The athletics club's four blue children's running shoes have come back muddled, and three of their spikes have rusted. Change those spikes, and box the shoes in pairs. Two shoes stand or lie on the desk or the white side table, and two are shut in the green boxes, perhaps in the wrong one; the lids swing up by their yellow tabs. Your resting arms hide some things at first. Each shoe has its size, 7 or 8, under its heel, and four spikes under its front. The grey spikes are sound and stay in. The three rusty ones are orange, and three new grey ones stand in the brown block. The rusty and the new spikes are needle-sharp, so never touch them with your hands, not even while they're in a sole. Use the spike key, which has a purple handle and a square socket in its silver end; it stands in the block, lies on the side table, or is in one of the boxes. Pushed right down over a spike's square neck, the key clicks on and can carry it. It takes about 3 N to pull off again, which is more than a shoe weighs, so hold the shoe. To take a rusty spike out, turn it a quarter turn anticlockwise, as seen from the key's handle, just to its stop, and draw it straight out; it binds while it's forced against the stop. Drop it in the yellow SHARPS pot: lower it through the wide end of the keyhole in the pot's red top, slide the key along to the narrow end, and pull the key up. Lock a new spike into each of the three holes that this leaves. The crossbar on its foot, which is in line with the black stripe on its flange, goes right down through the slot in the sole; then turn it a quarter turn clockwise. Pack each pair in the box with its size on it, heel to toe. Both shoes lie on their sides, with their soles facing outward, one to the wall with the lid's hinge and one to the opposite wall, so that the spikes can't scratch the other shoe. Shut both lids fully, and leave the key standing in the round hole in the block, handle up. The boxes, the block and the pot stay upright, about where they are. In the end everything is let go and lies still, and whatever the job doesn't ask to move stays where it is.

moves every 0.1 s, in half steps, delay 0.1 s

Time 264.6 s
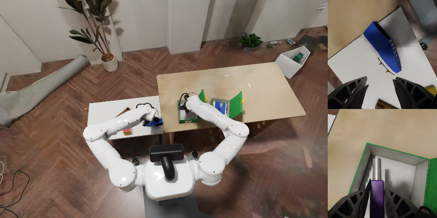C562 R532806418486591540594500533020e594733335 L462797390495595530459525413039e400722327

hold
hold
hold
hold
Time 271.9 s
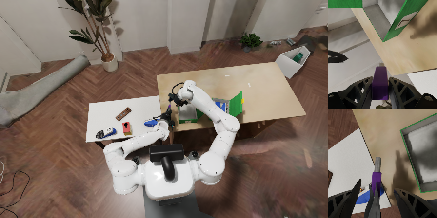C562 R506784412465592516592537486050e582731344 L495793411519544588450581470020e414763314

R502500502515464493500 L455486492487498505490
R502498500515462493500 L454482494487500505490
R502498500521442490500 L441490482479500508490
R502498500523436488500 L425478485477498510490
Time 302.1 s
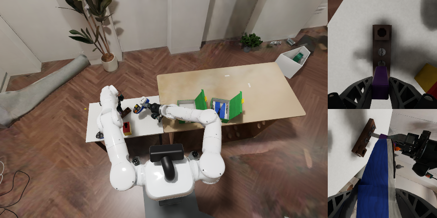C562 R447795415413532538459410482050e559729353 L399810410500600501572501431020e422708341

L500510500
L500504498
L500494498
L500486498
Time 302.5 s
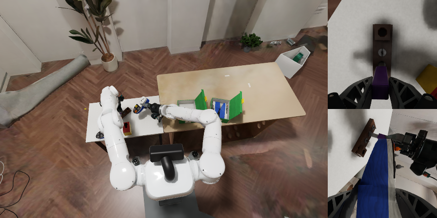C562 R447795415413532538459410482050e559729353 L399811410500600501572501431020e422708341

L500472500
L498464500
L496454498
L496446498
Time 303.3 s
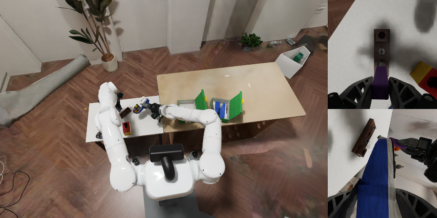C562 R447795415413532538459410482050e559729353 L400800410501600502572501430020e422701340

L494498497
L494498497
hold
hold
hold
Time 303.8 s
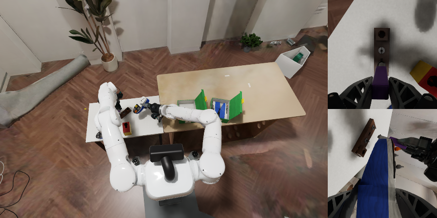C562 R447795415413532538459410482050e559729353 L399800410500600501572501431020e421698339

hold
L530466499508502485490
L562434498513502471490
L580412502517502466490
L580412504517502466490
L580412500517502466490
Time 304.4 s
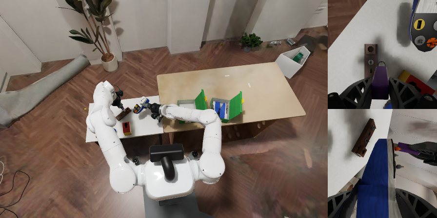C562 R447795415413532538459410482050e559729353 L412787409521597511570492429020e417687333

L580412500517502466490
L560444502512502477490
L534478503507500489490
L522498502503500494490
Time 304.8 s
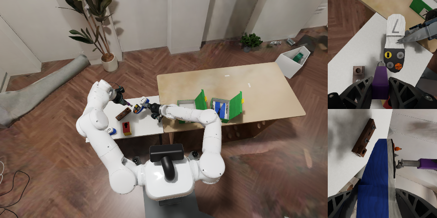C562 R447795415413532538459410482050e559729353 L423775409536592518568487428020e413680327

L520498502503502494490
L520498504505502494490
L520500502503500494490
L520498502503500494490
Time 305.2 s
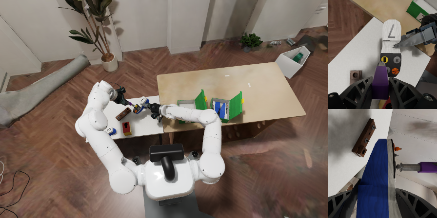C562 R447795415413532538459410482050e559729353 L426775409540590520568486428020e412680326

L514498501
L506500501
L504500502
L504500502
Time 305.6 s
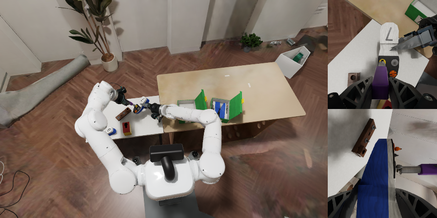C562 R447795415413532538459410482050e559729353 L427775410541589520567486428020e412679326

L504500502
L504500502
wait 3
L504506500
L508512501498500500490
L506512499
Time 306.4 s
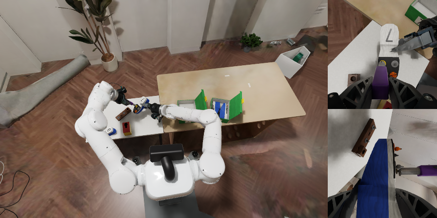C562 R447795415413532538459410482050e559729353 L428776410541589520567485428020e412680326

L506512501
L506512501
L504510500
L504510500
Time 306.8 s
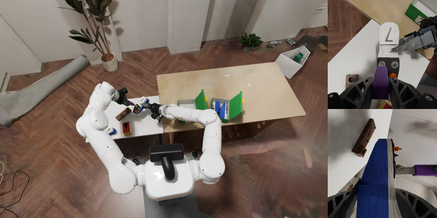C562 R447795415413532538459410482050e559729353 L429778410541589520567485428020e413681327

L506512503
L506508503
L502504500
hold
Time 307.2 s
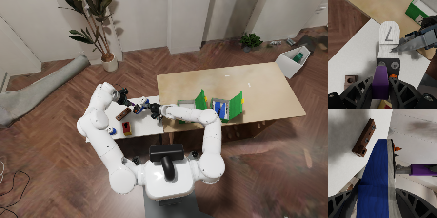C562 R447795415413532538459410482050e559729353 L430779410541589520567485428020e413682328

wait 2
L502500500506516503490
L502500500513530507490
L500500500515534508490
L500500498513534507490
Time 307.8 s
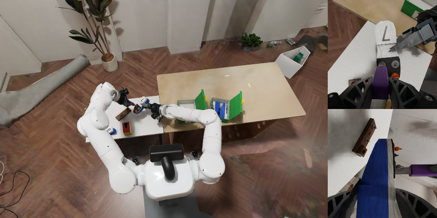C562 R447795416413532539459410482050e559729353 L430779411541589520554494416020e413682328

L500500500513534507490
L500500500515536508490
L500500500515536508490
L500500500515534508490
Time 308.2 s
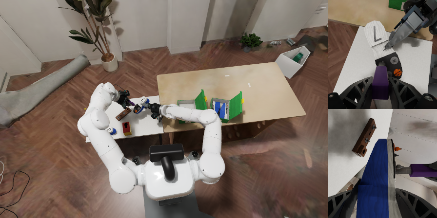C562 R447795416413532539459410482050e559729353 L430779411542589519531506405020e413682328

L500500500515534508490
L500500500513534507490
L500500500513534509490
L502500500515534510490
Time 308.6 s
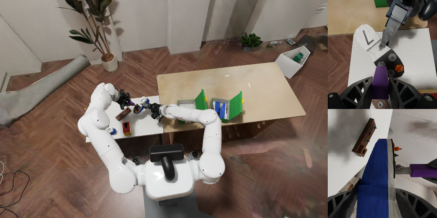C562 R447795415413532538459410482050e559729353 L430779411541589519506518402020e414682329

L502500500515536508490
L500500498515536508490
L500500500515534508490
L502500498513534507490
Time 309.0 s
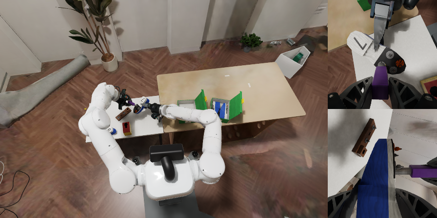C562 R447795415413532538459410482050e559729353 L430779412541589519480529406020e414682329

L502500498513534509490
L502500500515534510490
L502500500515536508490
L502500498515536508490
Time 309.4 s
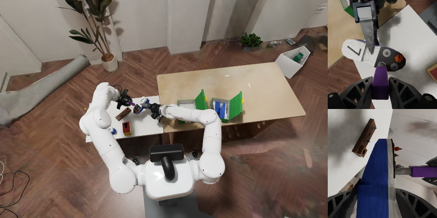C562 R447795415413532538459410482050e559729353 L430779412540590518456537418020e415682329

L502500498515534508490e484508494
L502500498513534507490e477510492
L504498500514534505490
L504500500516534506490
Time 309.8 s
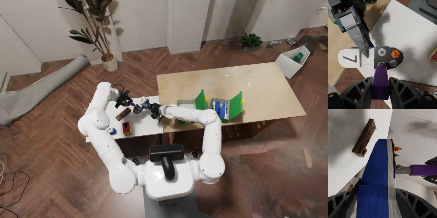C562 R447795415413532538459410482050e559729353 L430779412539590517434541437020e413683328

L500494498506510501490
L496490496494486495490
L491474493494488497490e481496484
R502504500 L485462492e474494477
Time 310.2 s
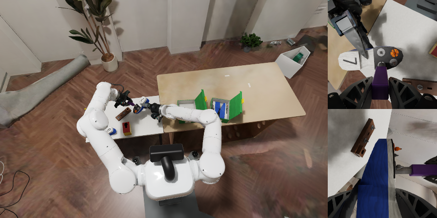C562 R446794415413531538460410482050e559729353 L429777411539590517434541437020e411683327

R506504505 L492472481496490496490
R504502502 L495490469492482495490
L495502465492482495490
L495502473494484497490e474496473
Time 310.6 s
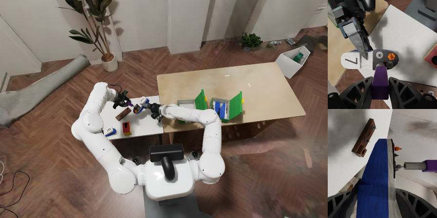C562 R447795415413532538459410482050e559729353 L428774406541590518441541430020e407681322

L496504478494488497490e476502478
L504502484496490496490
L501502486496490498490
L500504484496492498490
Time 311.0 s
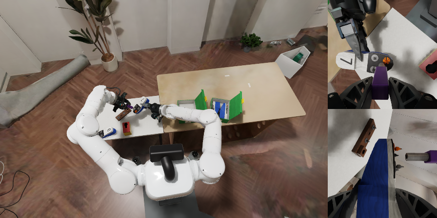C562 R447795415413532538459410482050e559729353 L428775403541589518448539424020e404680319

L498504484496492498490
L497504486496492500490
L497502492
L498500496e491504493
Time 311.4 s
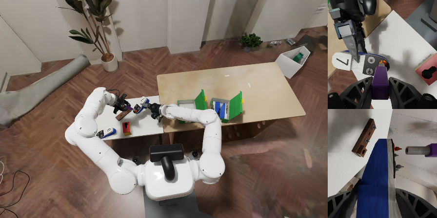C562 R447795415413532538459410482050e559729353 L428776400541589518452538421020e402679317

Le490506495
hold
hold
L496502498
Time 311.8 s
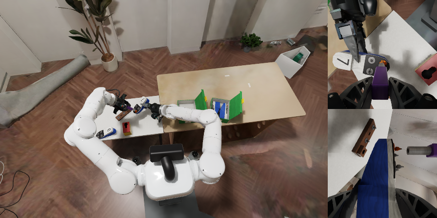C562 R447795415413532538459410482050e559729353 L428776400541589518452538421020e402680316

hold
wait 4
L500506502
L502512502500498498490
L504512504
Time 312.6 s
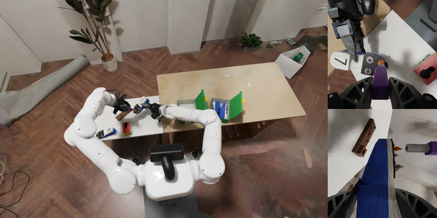C562 R447795415413532538459410482050e559729353 L428777400541590518452538421020e402680317

L506510505
L506508505
L506508505
L504504504
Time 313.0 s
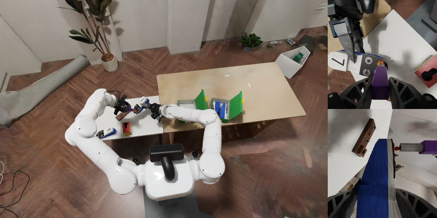C562 R447795415413532538459410482050e559729353 L429779400541589518453538420020e402681318

L504500504
L502498504
L502496502
L502496502
L502498502
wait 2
L504502502
L506508505
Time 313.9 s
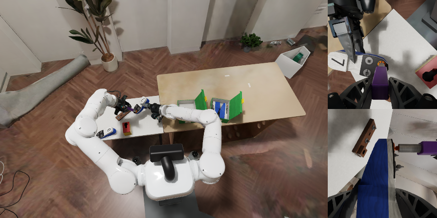C562 R447795415413532538459410482050e559729353 L429780401541589518453538420020e402682318

L506512503
L506516503
R496498498 L502512500492486497490
R496498498 L500508498486472495490
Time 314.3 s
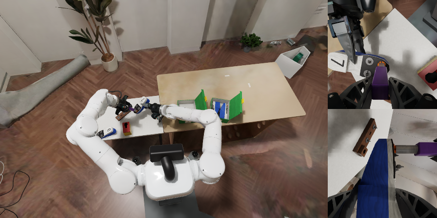C562 R447795416413532539459411482050e559729353 L430781401541589518455538419020e402682319

L498504498485468492490
R496498498 L498504496485468492490
R496498498 L498504496485466492490
R498498498 L498504496485466492490
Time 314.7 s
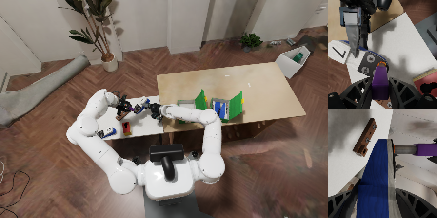C562 R447795416414532539459411482050e559730353 L430782402542589519476531408020e402682319

R496498498 L498504496485468492490
R496498498 L498504496482468494490
L498502496482466494490
L498502496485466492490
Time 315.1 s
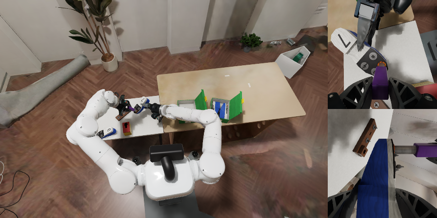C562 R447795416414532539459411482050e559730353 L430782401541589519504519402020e402682319

L498504496485468492490
L498504496485468492490
L498504498485466492490
L500504498485466492490
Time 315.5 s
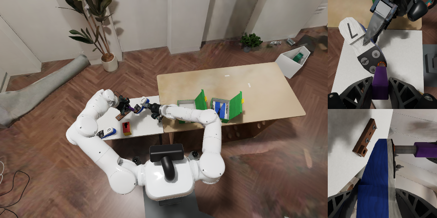C562 R447795416413532539459411482050e559730353 L430782401541589519529507404020e402682319

L500504498485468492490
L500504498485468492490
L500504496485466492490
L500504496485466492490
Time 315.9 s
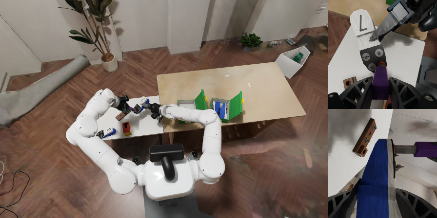C562 R447795416413532539459411482050e559730353 L430782401541589519551495414020e402682318

L500504498485468492490
L500504498485468492490
L500504498485466492490
L500504498485466492490
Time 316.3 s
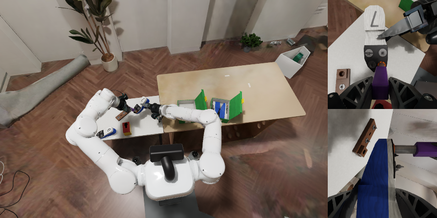C562 R447795415413532539459410482050e559730353 L430782400541589519570483430020e401682318

L494494495492482497490
L491484493
L483466490
R508506505 L477450490
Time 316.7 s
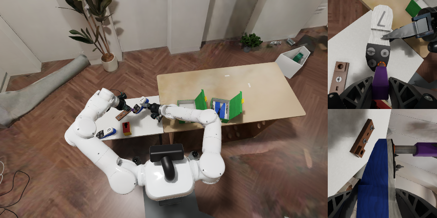C562 R446794415413531538460410482050e559729353 L429779399541589519574480436020e401681316

R508508505 L482464494
R508506505 L492486499
R506504505
R506502503
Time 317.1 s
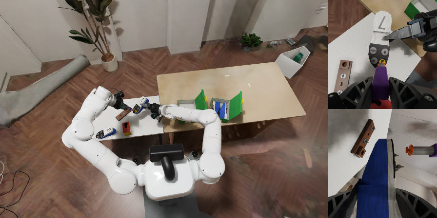C562 R446795415413532538460410482050e559729353 L426774399541589520575480437020e400679314

R504502502
hold
hold
hold
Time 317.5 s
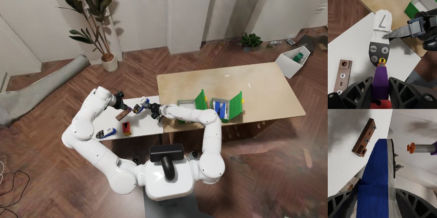C562 R447795415413532538459410482050e559729353 L426774398541589520575480437020e400679314

L491514487499510512490
L480528474498520524490
L479532470497526528490
L479532472497528528490
L479532472497528528490
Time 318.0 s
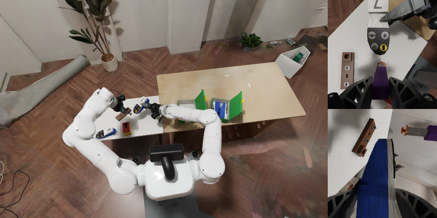C562 R447795415413532538459410482050e559729353 L422780393529595513567490427020e402677315

L479532470495528528490
L481530470494526525490
L484526476494524522490
L488520483494518516490
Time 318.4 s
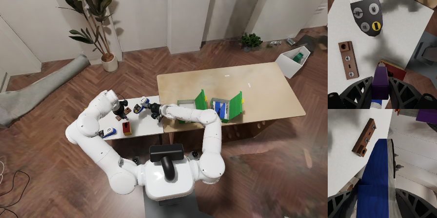C562 R447795416413532538459410482050e559729353 L417786387511599505551499414020e407675318

L491520487495512512490
L495522489497508508490
L497520492497506506490
L497518492498506504490
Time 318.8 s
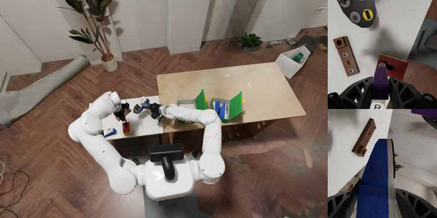C562 R447795415413532538459410482050e559729353 L416789385505600503546500411020e409675319

L497516494498506504490
L497518494498506504490
L496518496497506506490
L498512496
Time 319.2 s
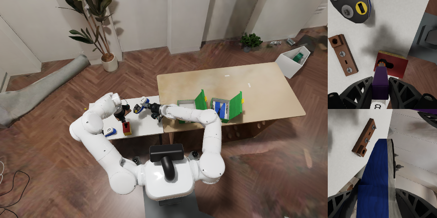C562 R447795415413532538459410482050e559729353 L415792384502600501543500409020e410675321

L500506498
hold
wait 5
L500514500
L500528500
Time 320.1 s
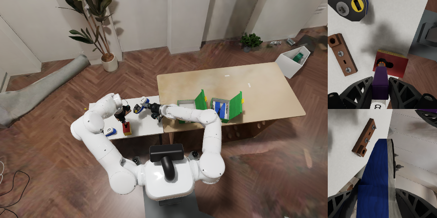C562 R447795415413532538459410482050e559729353 L414794384501600501542500409020e410676322

L502540498
L504542498
L507526487
L508510475
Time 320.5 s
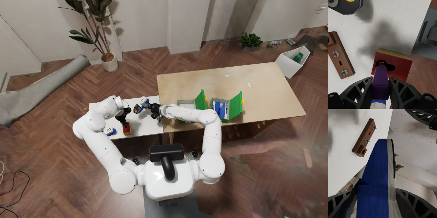C562 R447795415413532538459410482050e559729353 L415801383500600501542500409020e410679323

L509494473
L506486478
L503474490
L502466498
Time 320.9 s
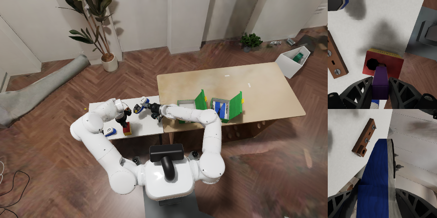C562 R447795415413532538459410482050e559729353 L416799378501600500542500409020e409676321

L502450502
L502440502
L500458504
L500482504
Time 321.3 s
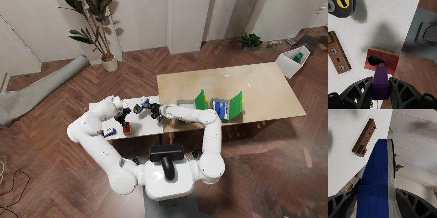C562 R447795415413532538459410482050e559729353 L416790378501600501542500409020e409673318

hold
hold
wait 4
L478504518502488500490
L454506538502476500490
